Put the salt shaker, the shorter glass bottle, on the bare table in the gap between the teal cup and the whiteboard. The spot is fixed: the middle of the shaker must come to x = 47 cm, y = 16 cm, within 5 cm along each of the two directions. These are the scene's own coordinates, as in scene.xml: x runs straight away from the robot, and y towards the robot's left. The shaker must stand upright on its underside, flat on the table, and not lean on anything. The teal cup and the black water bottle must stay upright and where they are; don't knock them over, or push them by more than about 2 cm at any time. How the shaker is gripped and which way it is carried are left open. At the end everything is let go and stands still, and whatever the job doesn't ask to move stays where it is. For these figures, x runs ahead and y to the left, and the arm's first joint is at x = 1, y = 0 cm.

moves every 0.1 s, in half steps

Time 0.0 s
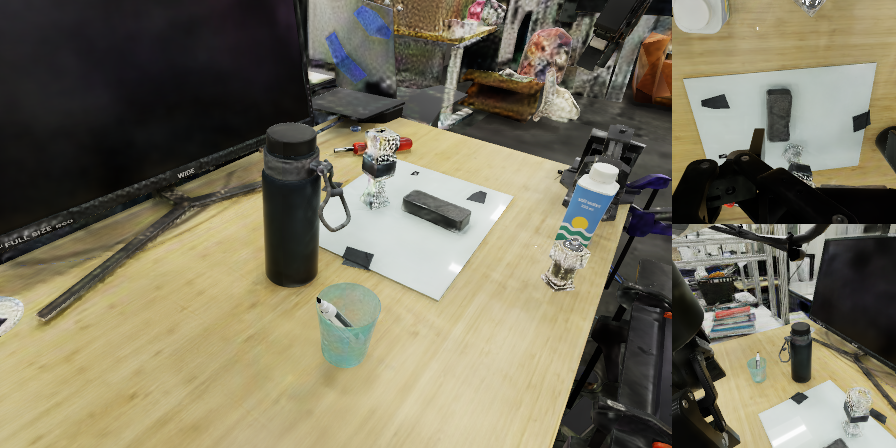C533 R585533401476597503439487422088e675445307

R503520490499508497500
R508540481497518494500
R512566470496530491500
R515582467497536489500
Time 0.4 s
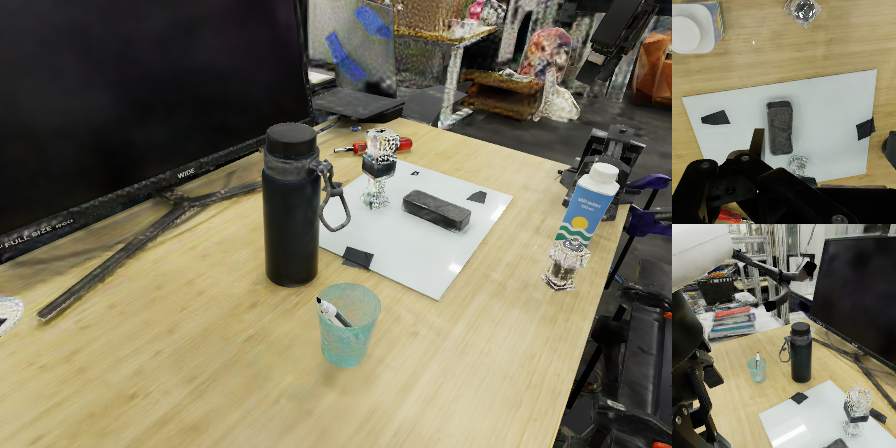C533 R586538397479598502433487427088e674445306

R514574474499534490500
R517576473500536488500
R517578473500538488500
R514570478499534490500
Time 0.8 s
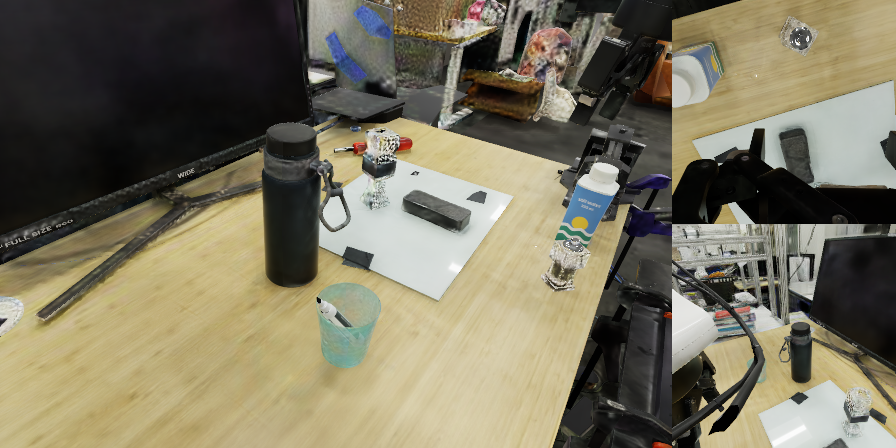C533 R589550392485599502421490440088e671444305

R513576475499536490500
R513580475497538489500
R512572477499536490500
R512576477497536489500
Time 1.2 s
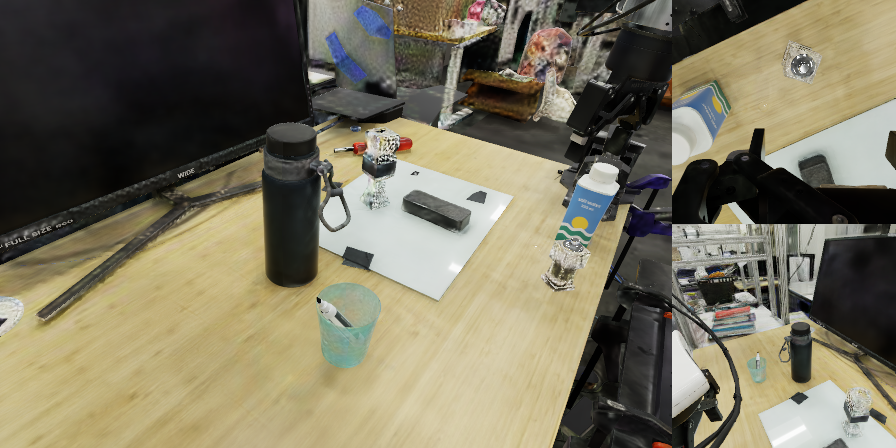C533 R591561388492600502412494453088e666442306

R510578478497538489500
R508572481498534492500
R506568485498532492500
R504558489498528495500
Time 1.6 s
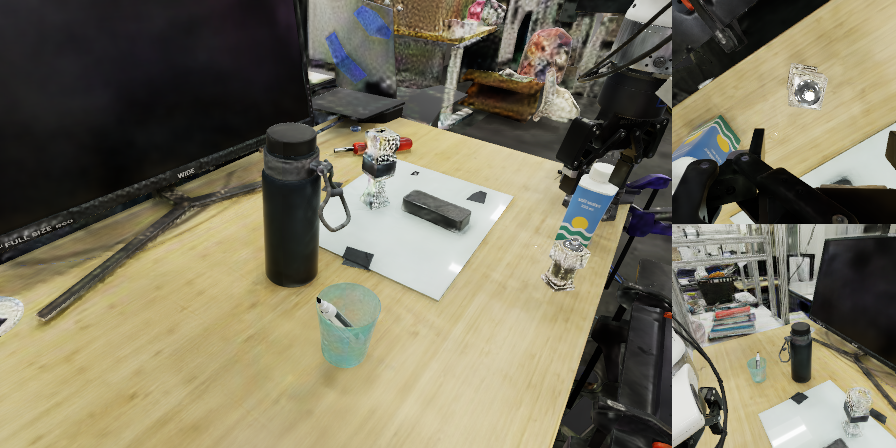C533 R592571384497600501406498467088e659439310

R504550493498524495500
R503542495498522495500
R501528498499516497500
R500524500500512500500
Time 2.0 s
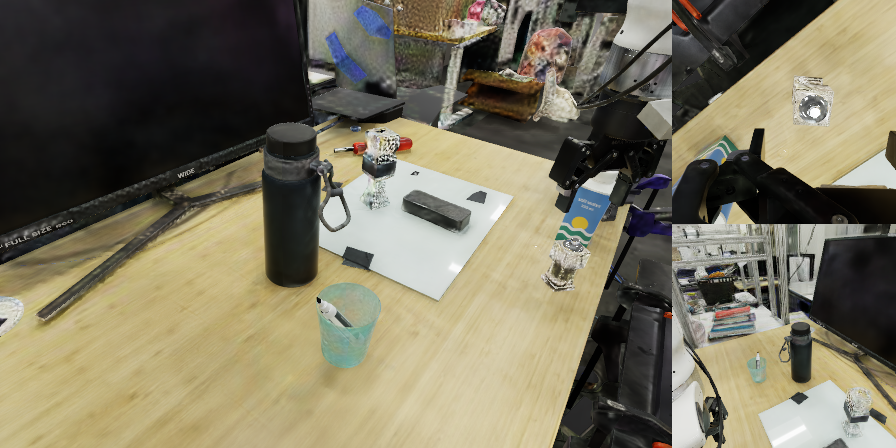C533 R593577383500600499403500475088e654438314

R497520501502508501500
R499520502502506501500
R500522500502506501500
R500524500502506501500
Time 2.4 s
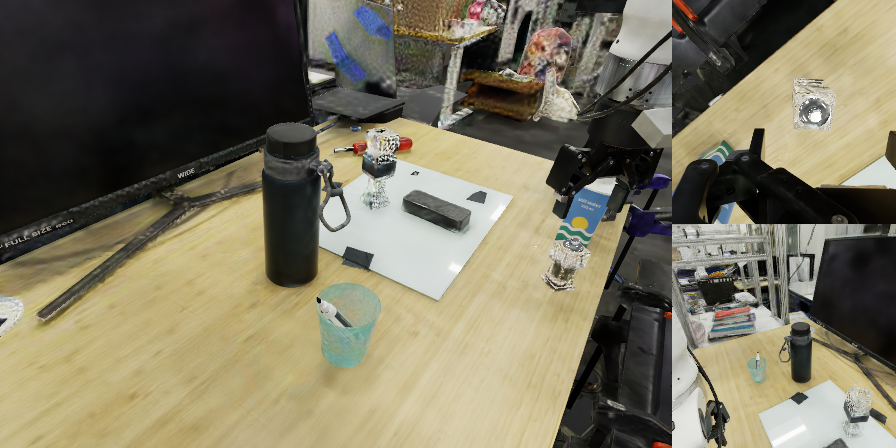C533 R593579383500600499403500476088e651437317

R500522500502506501500
R500516500
R499510502
R497504501
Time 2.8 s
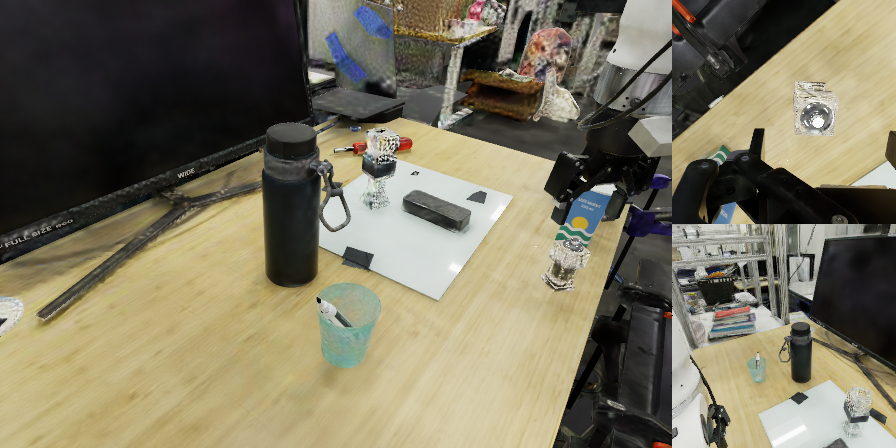C533 R593581382501600499403500477088e649437319

hold
hold
hold
hold
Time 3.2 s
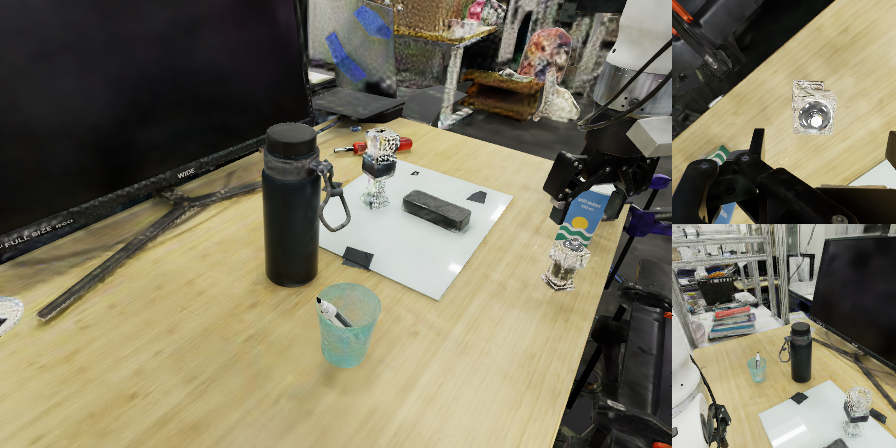C533 R593581383500600500403500478088e649437319

hold
hold
hold
hold
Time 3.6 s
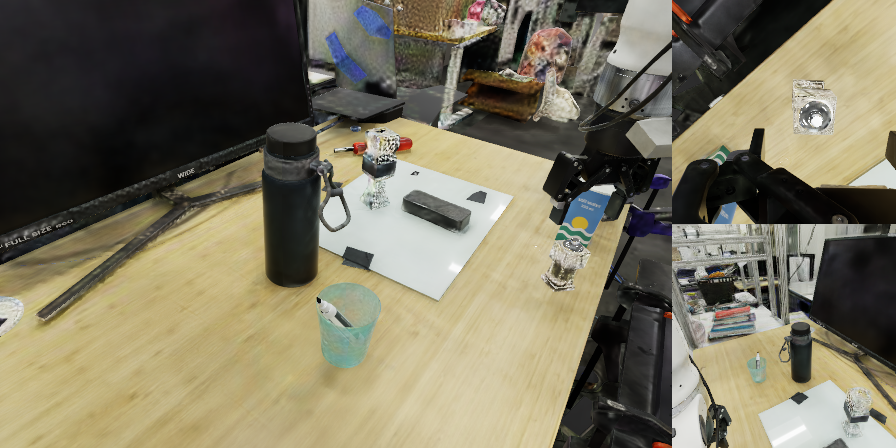C533 R593582383500600500402500479088e649437319

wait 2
R500514500
R502528501
R502550501500502500500
R502566501498504499500
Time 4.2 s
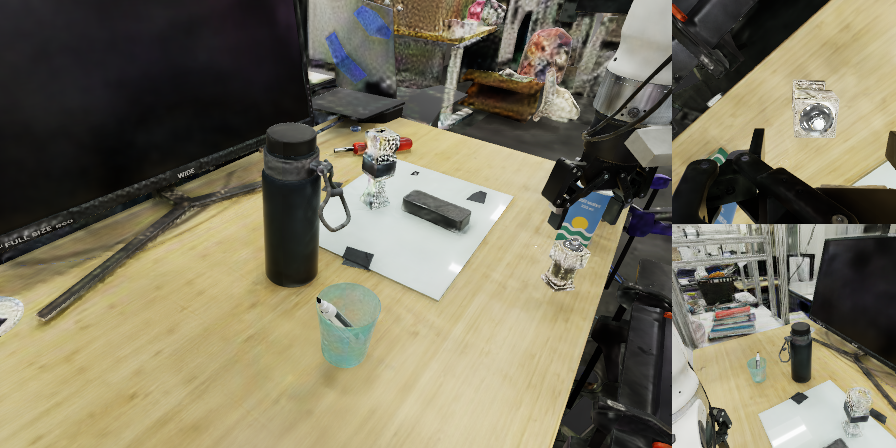C533 R593585383499600501402499479088e646436321

R500572500
R500574500
R497566501
R496558503
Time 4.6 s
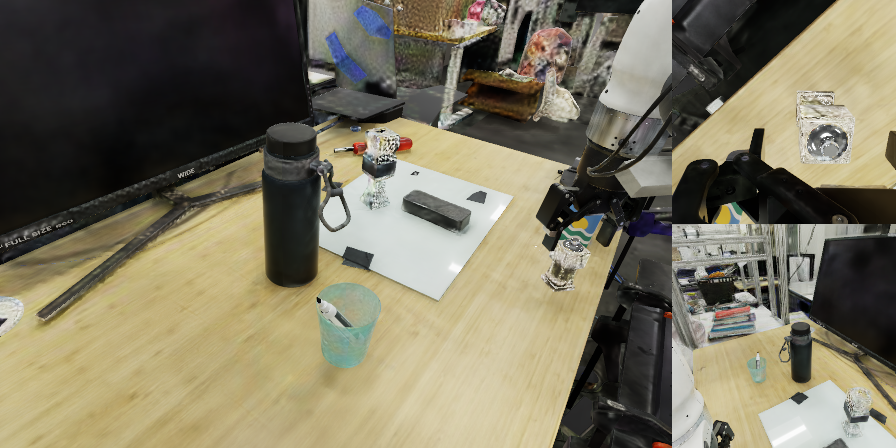C533 R594594382499600501402499481088e637436331

R494546503
R492536507
R490524506498500499460
R490516506498500499460
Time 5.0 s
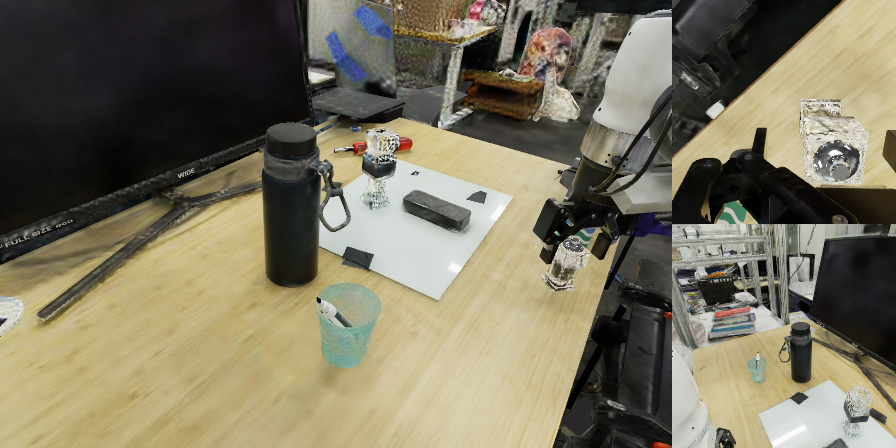C533 R594599382499600501402500481080e632438337

R490510506498500499460
R490506506498500499460
R491504504498498499460
R491504504498498499460
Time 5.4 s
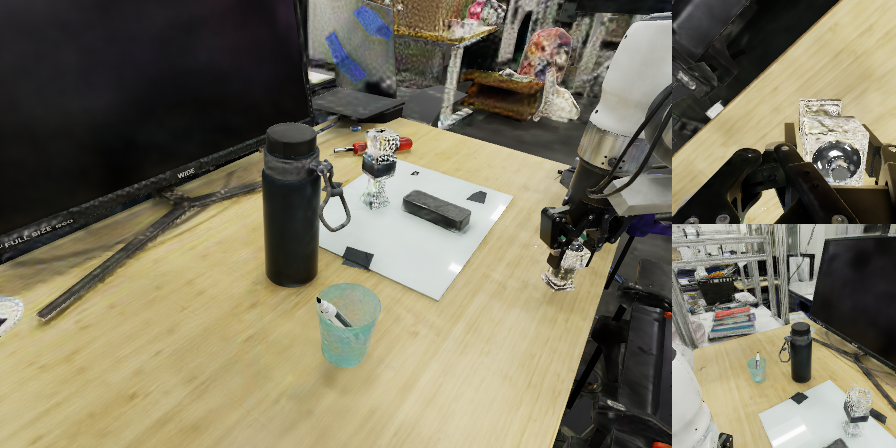C533 R594600383500600500402500482043e631438339

R494504503498498499460
R496502500498498499462
R498500499498498499462
R499498497498498499462
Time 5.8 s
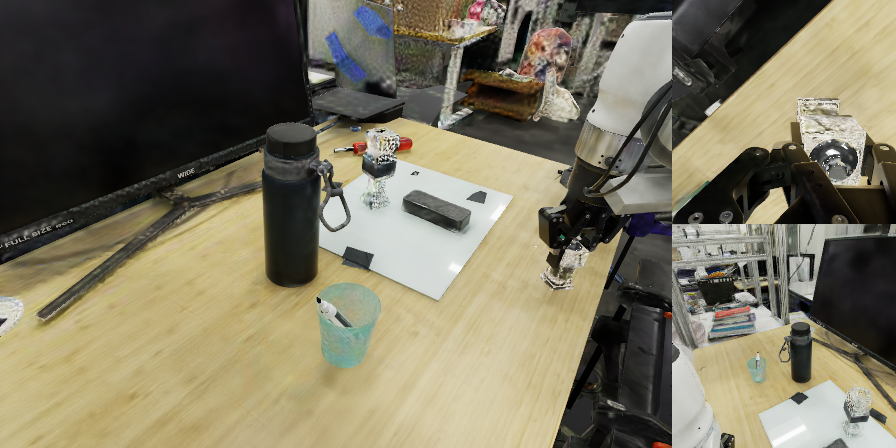C533 R593600383499600500402499482038e630438339

R499486497
R499472497
R501452498
R502432496
R504426497
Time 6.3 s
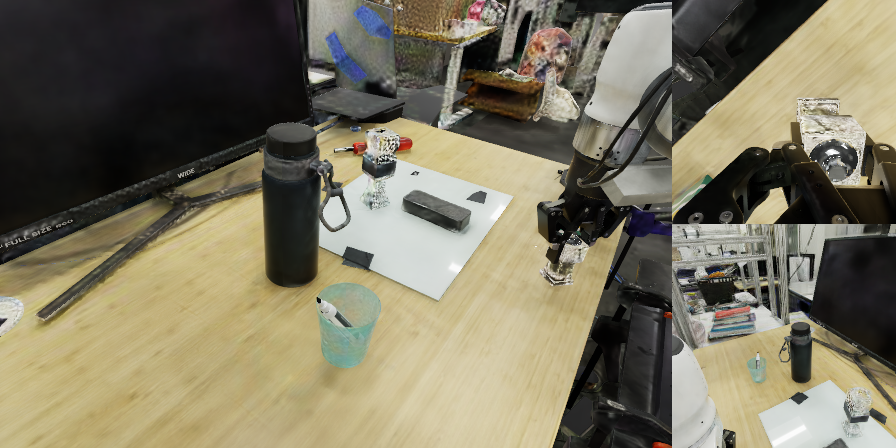C533 R592596383500600499402500481038e633437336

R506426497
R508444493
R511462492
R515476490
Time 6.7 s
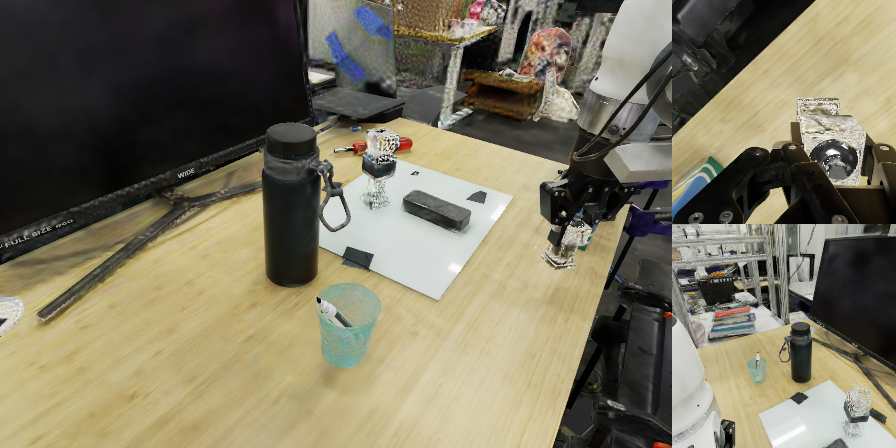C533 R591590384499600500402499481038e639436329

R517486489
R517488489
R515488490
R513488493
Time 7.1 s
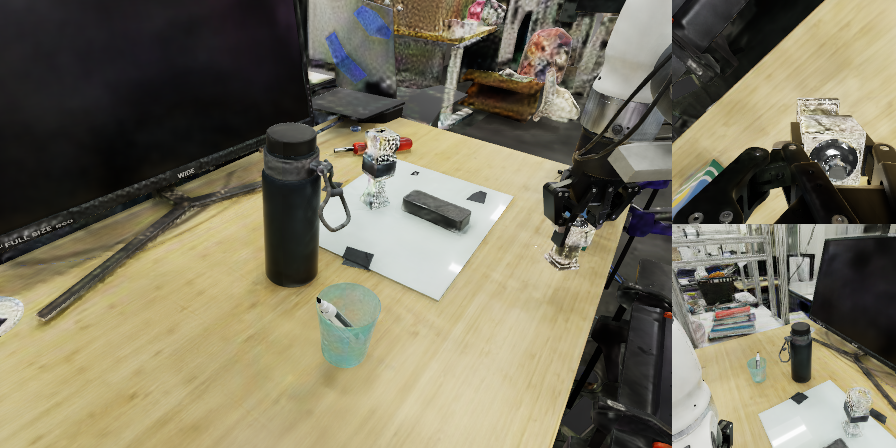C533 R592589383500600499402500481038e640436328

R509488496
R507492499
R505496503
R503500504
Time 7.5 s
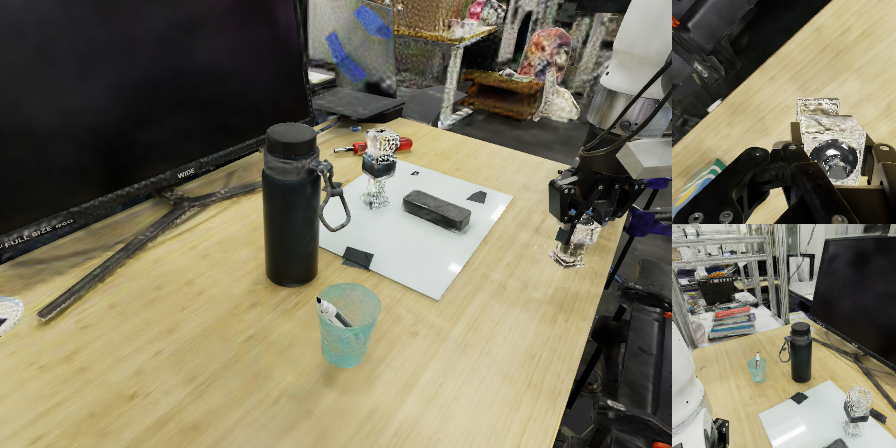C533 R593588382499600500402499481038e643436325

R503502504
R503504504
R501504503
R501504503
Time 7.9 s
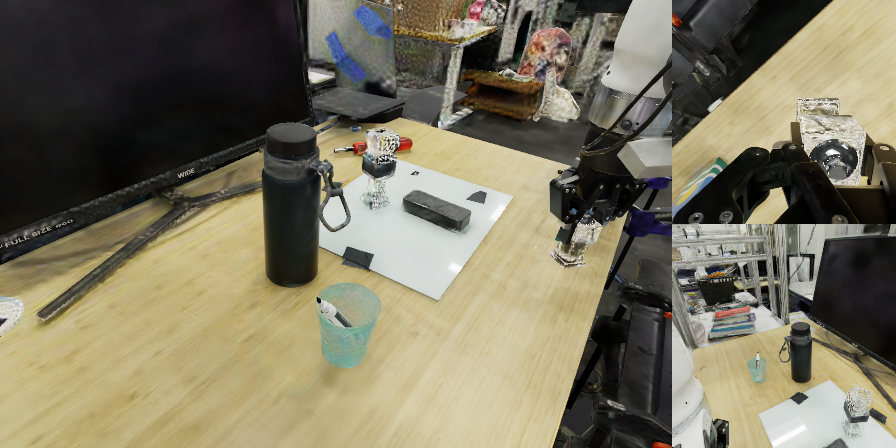C533 R593588382500600500402500481038e643436325

R499504502
R499504502
R499504502
R499504502
R499504502
R496502503
R496502503
R495500504
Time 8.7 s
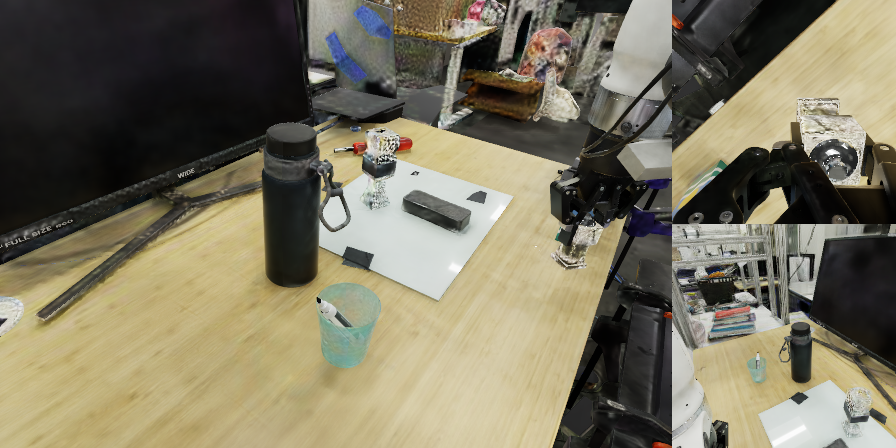C533 R594588382500600499402500481038e643436325

R495500504
R495498504
R496500503
hold
